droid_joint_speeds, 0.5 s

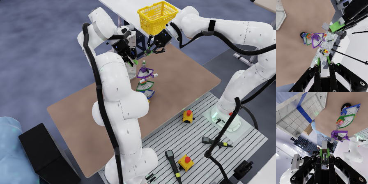R joints 18 -22 12 -125 55 131 71, 434 -26 397, 20 75 -63, -85 -19 -50, 20. L joints -15 9 -7 -76 -30 66 21, 411 96 395, -49 -32 -81, -59 -57 58, 30. Camera -274 578 1171, 50 -38 -78, -60 -80 0

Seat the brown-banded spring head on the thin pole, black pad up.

[0.10, 0.01, -0.03, 0.00, 0.24, 0.04, 0.57, 1.00, 0.00, 0.00, 0.00, 0.00, 0.00, 0.00, 0.00, 0.65]
